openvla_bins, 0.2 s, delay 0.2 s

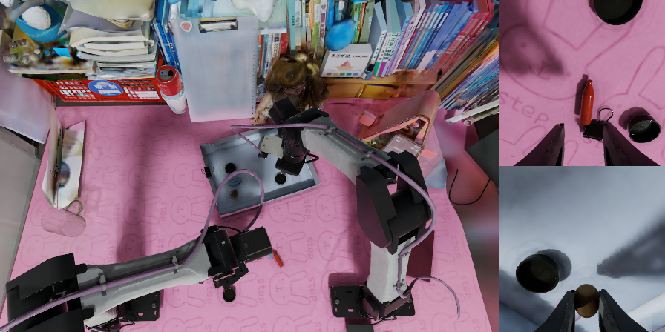R 114 -1 844, -2 35 94, 38 -86 33, 16. L -57 241 726, 0 37 93, 59 75 -30, 26. Camera 822, 0 -37 -93

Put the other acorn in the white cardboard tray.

128 127 128 129 128 128 2 127 128 127 126 128 127 72
